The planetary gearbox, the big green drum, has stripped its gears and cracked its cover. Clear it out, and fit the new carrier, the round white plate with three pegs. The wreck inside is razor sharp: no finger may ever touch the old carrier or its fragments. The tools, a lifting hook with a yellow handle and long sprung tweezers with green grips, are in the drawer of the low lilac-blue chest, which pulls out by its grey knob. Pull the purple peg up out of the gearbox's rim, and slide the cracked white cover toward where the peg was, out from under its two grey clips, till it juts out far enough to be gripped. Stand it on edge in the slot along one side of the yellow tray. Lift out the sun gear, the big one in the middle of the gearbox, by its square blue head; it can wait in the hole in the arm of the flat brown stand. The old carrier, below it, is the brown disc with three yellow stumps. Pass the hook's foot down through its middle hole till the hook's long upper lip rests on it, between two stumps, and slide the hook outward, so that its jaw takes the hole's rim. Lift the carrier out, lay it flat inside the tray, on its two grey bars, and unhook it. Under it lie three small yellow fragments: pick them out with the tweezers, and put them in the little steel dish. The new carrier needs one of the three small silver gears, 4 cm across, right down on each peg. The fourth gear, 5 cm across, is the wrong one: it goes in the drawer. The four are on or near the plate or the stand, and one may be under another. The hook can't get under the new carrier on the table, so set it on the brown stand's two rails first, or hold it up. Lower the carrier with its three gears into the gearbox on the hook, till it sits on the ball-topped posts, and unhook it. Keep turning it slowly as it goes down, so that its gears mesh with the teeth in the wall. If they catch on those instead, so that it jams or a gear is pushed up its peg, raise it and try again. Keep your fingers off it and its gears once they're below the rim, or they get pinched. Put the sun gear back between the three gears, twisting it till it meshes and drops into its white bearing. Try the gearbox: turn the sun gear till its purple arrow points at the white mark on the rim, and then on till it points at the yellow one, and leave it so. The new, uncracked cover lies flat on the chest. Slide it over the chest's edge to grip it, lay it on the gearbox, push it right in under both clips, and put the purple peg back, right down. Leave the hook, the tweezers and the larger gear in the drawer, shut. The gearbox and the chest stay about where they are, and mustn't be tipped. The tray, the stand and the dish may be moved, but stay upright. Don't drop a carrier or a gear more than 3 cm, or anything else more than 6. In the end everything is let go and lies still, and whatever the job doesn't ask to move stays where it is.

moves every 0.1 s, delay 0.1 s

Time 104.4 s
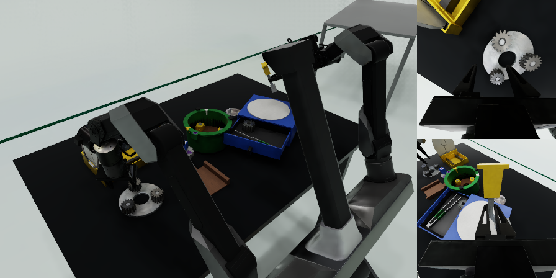C536 R554622515409542504505500600010 L432663406500598522600500500060

L500520498
L500513498
L500510499
L500510500
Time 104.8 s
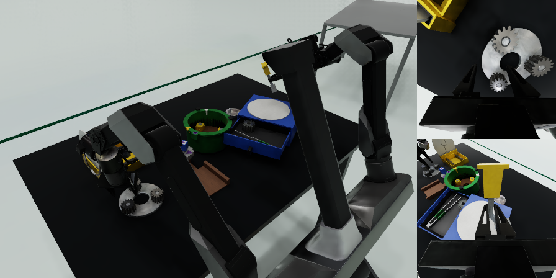C536 R554622515409542504505500600010 L431668406500598522600500500060

L501510500
L501506499
L500505499
L499506500
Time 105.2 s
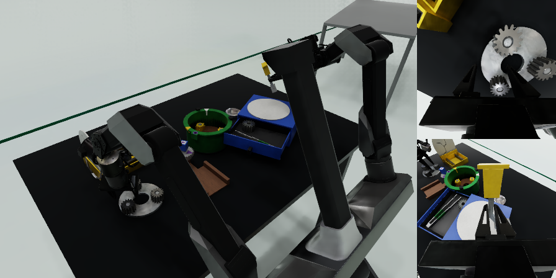C536 R554622515409542504505500600010 L432671406501598521600499500060

L500508500
L500508499
L501505499499500500460
L500502500499500500460
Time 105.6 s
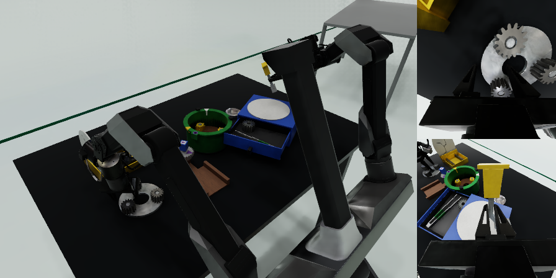C536 R554622515409542504505500600010 L432674405500598521600499500047

L500500500500500500460
L500501500500500500460
L500501500500500500460
L499500500500500500460
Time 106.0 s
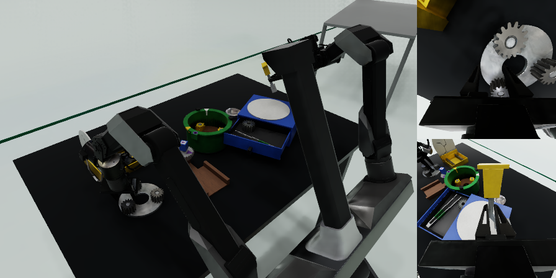C536 R554622515409542504505500600010 L432674405501598521600499500045

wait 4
L500495500
L500490500
L500482501
L500474500
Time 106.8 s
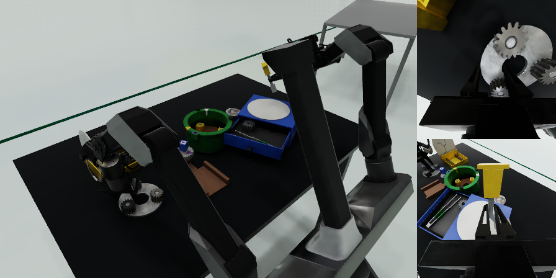C536 R554622515409542504505500600010 L432674405502598518600498501045

L505467505
L508462510503500503490
L519463515504500503490
L530467520505501503490
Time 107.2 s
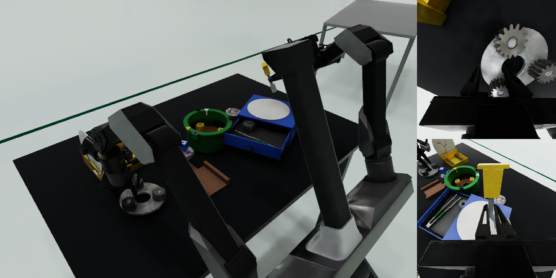C536 R554622515409542504505500600010 L436667405502599515600498502044

L527473516505502502490
L528476514504502501490
L529477515504500502490
L528479515505501501490
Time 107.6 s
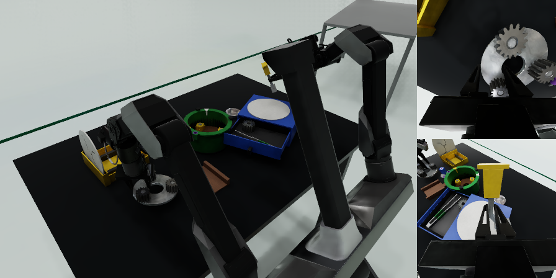C536 R554622515409542504505500600010 L447664409501599514600498502044

L531479516505502501490
L532479515504501502490
L529480515506502501490
L530481515506502500490
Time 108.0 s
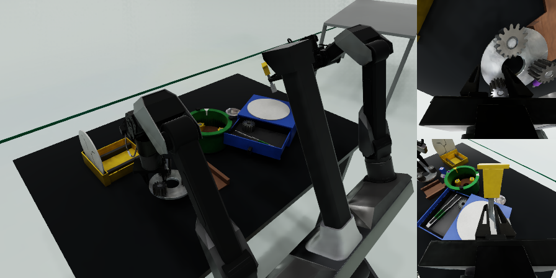C536 R554622515409542504505500600010 L459661414503599515600497500044

L531482515505501501490
L530483515506502500490
L530486516506502500490
L528488517505500501490
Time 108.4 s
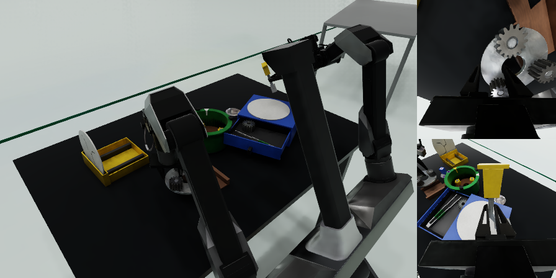C536 R554622515409542504505500600010 L469660417501599514600499501044

L529489517506501500490
L524492517505502500490
L517495515504500500490
L514496515505500500490
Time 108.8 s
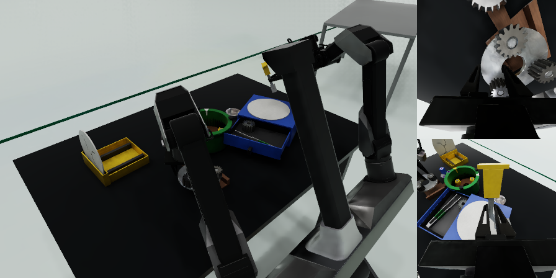C536 R554622515409542504505500600010 L479662421500599515600500500044

L511494514505500500490
L509493511504500499490
L505494509505500499490
L502494509505499500490
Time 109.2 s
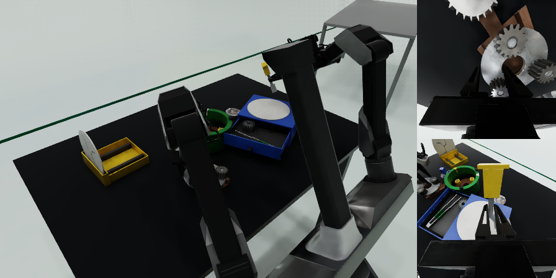C536 R554622515409542504505500600010 L482664424500599515600500500044

L502495508505499500490
L503496507504500499490
L503497507504500499490
L502496506504500499490
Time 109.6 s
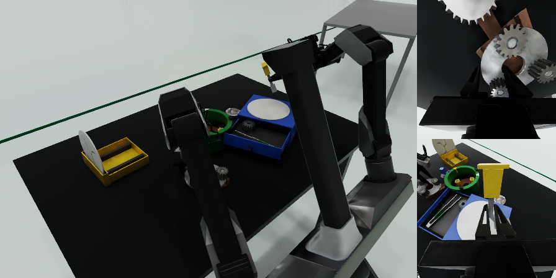C536 R554622515409542504505500600010 L482665425500599516600500500044

L501495505503500500490
L500494504
L501494504
L501494504
L501494504503500500490
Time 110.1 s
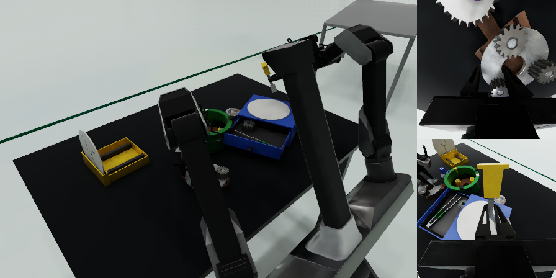C536 R554622515409542504505500600010 L483666425500599517600500500044

L500494503
L499495503
L499495502
L499495502
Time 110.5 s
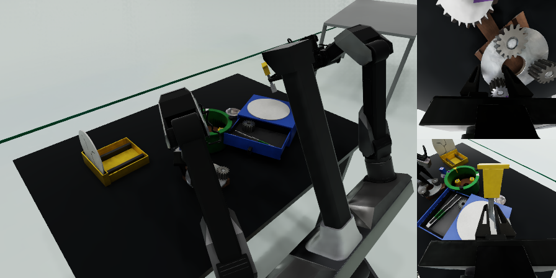C536 R554622515409542504505500600010 L483665425500598518600500500044

L500496502
L500497501
hold
hold
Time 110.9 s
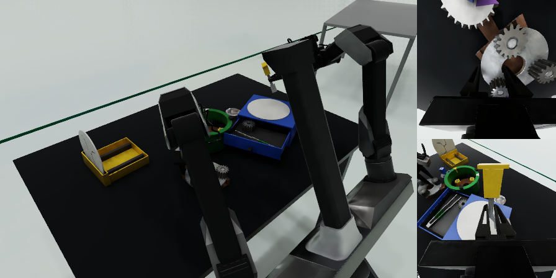C536 R554622515409542504505500600010 L482664426499598519600501500044

hold
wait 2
L501502502502500496490
L502504504504500492490
L499507502502500495490
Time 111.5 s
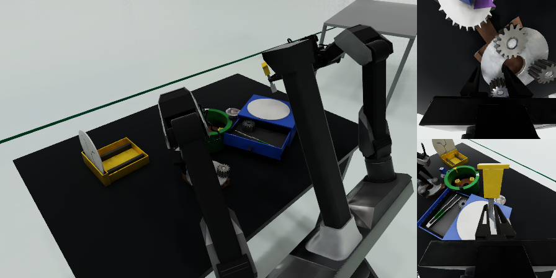C536 R554622515409542504505500600010 L484665427506597523600494501044

L497509500
L499508499
L500505499
L499503499
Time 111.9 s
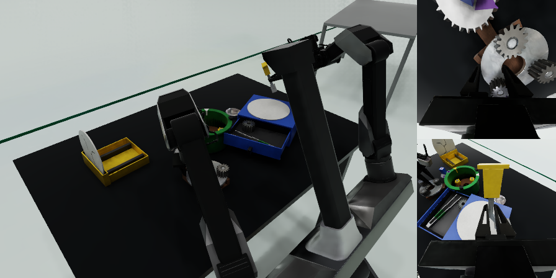C536 R554622515409542504505500600010 L483666427507597523600493501044

L499502499
L500502499
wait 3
L500501500500500500515
L500500500500500500515
L499500499500500500512
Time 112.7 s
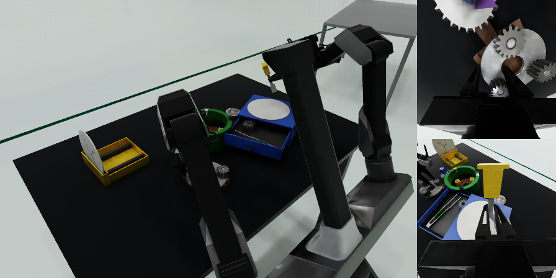C536 R554622515409542504505500600010 L483665428507596526600492501056

L500507495497500501500
L500508495496500501500
L500507496
L500504498
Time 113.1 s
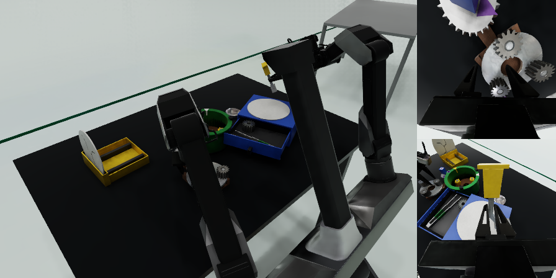C536 R554622515409542504505500600010 L483666428507597524600493501057

L500502499
hold
hold
hold
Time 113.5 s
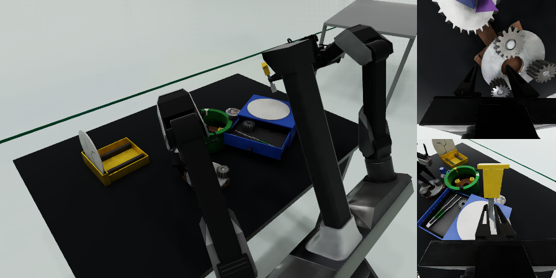C536 R554622515409542504505500600010 L483666427507597523600493501057

L500489500
L500477500
L500466504504501499500
L500460506508502498500
L502460508512505496500
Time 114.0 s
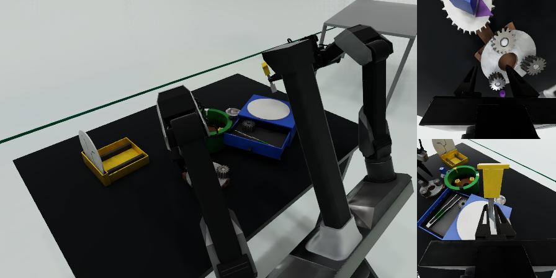C536 R554622515409542504505500600010 L483657427508597525600492499057

L504462510516508495500
L503464511517508495500
L502465511517507496500
L503467511517507496495
